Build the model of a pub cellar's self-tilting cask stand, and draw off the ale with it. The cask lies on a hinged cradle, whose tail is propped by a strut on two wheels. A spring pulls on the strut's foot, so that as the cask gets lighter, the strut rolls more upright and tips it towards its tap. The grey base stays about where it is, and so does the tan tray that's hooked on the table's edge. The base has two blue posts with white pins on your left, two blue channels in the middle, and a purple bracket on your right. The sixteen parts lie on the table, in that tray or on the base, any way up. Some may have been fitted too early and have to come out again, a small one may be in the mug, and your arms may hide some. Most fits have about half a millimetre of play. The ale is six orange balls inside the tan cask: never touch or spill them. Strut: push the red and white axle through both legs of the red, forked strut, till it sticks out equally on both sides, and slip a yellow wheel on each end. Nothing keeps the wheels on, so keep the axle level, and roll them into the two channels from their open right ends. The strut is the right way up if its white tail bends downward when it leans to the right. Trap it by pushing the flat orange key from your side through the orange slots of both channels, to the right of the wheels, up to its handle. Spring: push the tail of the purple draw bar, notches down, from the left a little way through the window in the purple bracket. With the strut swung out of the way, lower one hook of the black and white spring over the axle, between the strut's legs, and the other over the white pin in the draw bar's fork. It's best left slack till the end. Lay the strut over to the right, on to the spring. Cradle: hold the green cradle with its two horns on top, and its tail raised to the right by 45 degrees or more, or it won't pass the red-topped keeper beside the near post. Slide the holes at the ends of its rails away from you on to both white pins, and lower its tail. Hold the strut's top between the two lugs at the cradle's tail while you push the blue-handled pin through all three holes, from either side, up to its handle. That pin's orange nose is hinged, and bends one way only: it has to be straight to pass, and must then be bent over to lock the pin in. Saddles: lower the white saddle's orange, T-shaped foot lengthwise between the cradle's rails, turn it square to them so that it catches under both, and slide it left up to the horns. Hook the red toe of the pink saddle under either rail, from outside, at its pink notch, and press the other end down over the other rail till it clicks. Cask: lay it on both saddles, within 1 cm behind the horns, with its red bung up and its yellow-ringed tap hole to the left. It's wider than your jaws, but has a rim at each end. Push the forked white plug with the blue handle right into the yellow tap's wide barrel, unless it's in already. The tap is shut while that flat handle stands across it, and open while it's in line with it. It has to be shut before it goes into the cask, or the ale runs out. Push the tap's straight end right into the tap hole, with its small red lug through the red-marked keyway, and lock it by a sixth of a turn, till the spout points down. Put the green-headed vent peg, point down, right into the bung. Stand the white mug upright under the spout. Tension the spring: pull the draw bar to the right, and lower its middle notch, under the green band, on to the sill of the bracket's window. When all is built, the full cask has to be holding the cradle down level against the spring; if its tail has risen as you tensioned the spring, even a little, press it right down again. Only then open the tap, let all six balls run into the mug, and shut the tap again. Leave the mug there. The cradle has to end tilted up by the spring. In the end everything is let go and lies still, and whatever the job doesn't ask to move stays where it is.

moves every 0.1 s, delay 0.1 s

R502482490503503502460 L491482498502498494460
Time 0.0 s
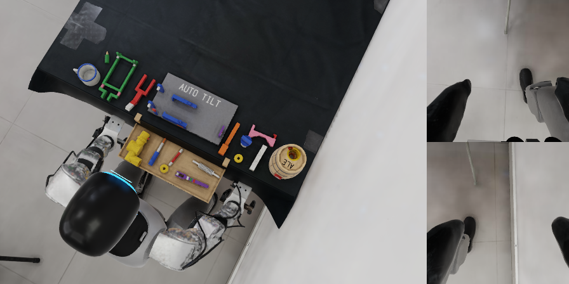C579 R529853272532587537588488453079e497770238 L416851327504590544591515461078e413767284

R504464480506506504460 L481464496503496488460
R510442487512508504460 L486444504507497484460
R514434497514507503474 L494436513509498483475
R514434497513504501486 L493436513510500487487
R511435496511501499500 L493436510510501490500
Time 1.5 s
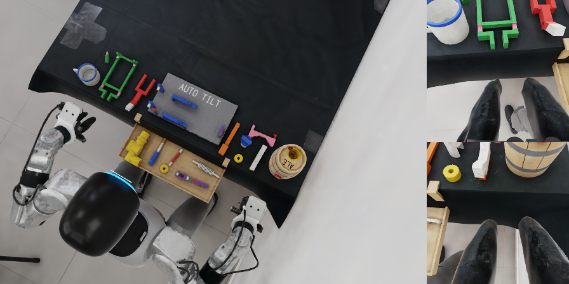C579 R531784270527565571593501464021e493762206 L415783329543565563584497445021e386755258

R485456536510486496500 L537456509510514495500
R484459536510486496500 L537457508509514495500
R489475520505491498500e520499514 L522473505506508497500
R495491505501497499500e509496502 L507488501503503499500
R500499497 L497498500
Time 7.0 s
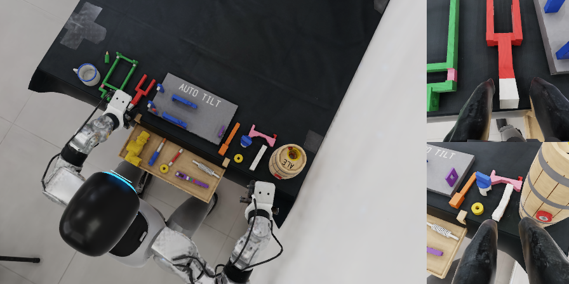C579 R534769277509563577599501488021e510753208 L442798339536571560586499450034e400766277

L500501502501500500466
L500500501501500500466
L499499501501500500480
L499500501500500501488
L499500501500500501488
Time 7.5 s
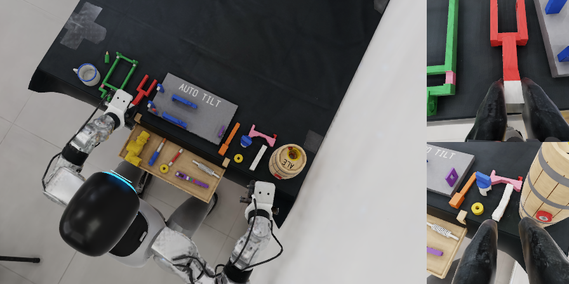C579 R534769277509563577599501488021e510753208 L442799340537571561586499449014e401766277

L498500501500499501488
hold
hold
hold
hold
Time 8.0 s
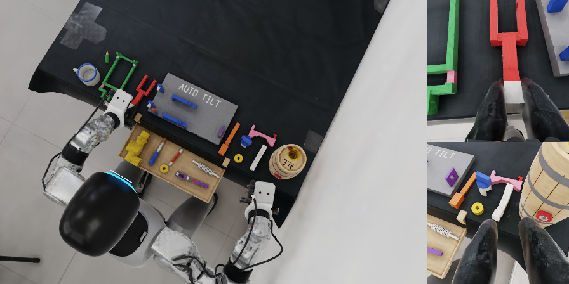C579 R534769277509563577599501488021e510753208 L442799340536571560586499450014e401766277

L501494500
L501488500
L501478499
L502471499
L501479498
L500491497
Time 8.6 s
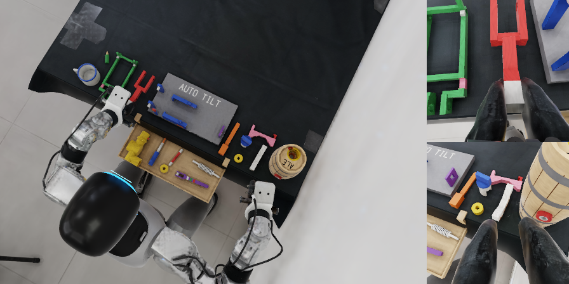C579 R534769277509563577599501488020e510753208 L442790341535570562587500450014e402766279

L500500497
L501501498
L501501499
hold
hold
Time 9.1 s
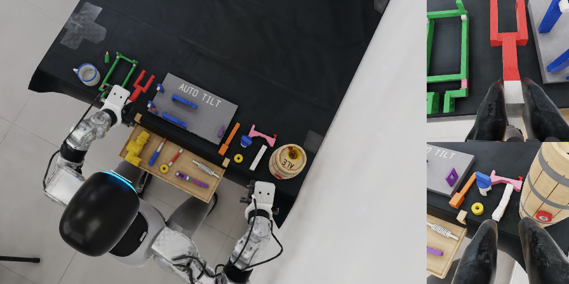C579 R534769277509563577599501488020e510752207 L441790340535571561587500450014e402766280

hold
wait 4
R500500496499494497508
R499500491497487494508
R497501491497483491505
R496501496498482490500
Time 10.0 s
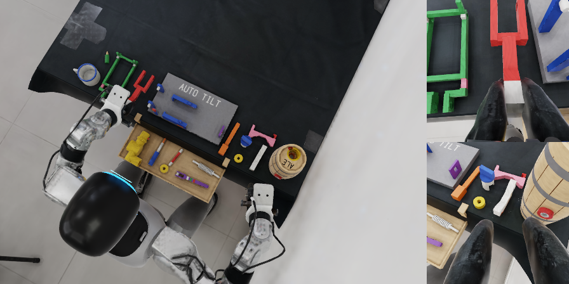C579 R533770275503565576600496500027e511749204 L441790340535571561587500450014e402766280

R493502499498482491500
R492504500498482491500
R491506500497482491500
R491507500497482491500
R490507501497482491500
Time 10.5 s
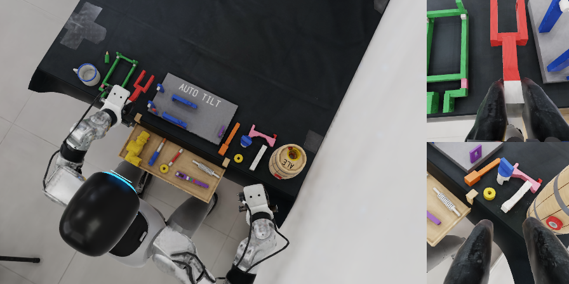C579 R529771274491568572595484527027e511744202 L441790340535571561587500450014e402766280

R490507501497483492500
R489508502496482492500
R489508501496482491500
R488508502496482491500
R488508503497482491500
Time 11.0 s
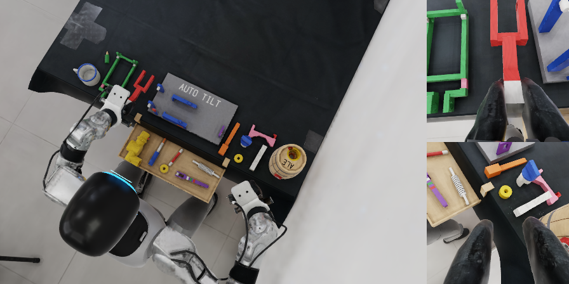C579 R524774275481573565581475552027e514740203 L441790340535571561587500450014e402766280

R488509504497482492500
R488509504497483492500
R487510504496483492500
R487510504496482492500
R486510505496482492500
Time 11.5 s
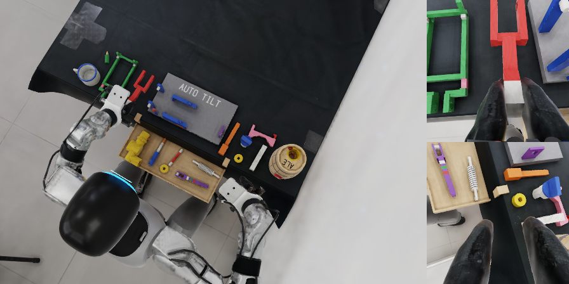C579 R519777277474579556560468573027e518738207 L441790340535571561587500450014e402766280

R486511504496482492500
R485512504496483492500
R485512505496482492500
R484512505495482492500
R484513505495482492500
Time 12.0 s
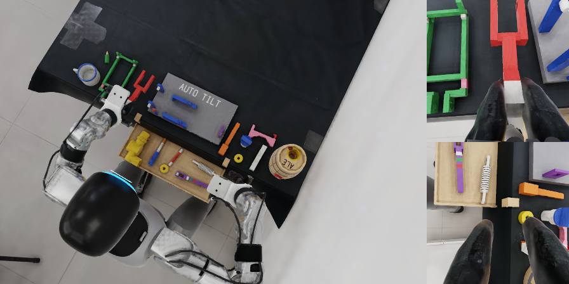C579 R513781281471584545534465587027e523738214 L441790340535571561587500450014e402766280

R483514504494482492500
R483514505495482492500
R482514505495482492500
R483514506495482492500
R483513507495482491500
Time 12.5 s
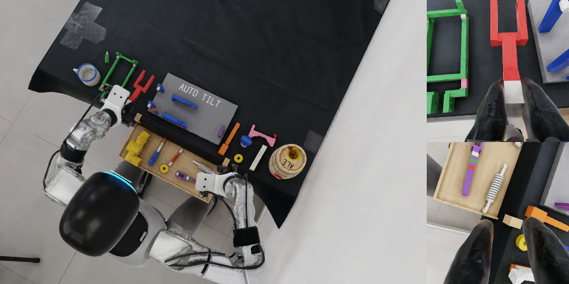C579 R505785284471590532505468595027e525742223 L441790340535571561587500450014e402766280

R484514508495482491500
R484514508495482491500
R485514509495482491500
R484513510496482491500
R484513510496482491500
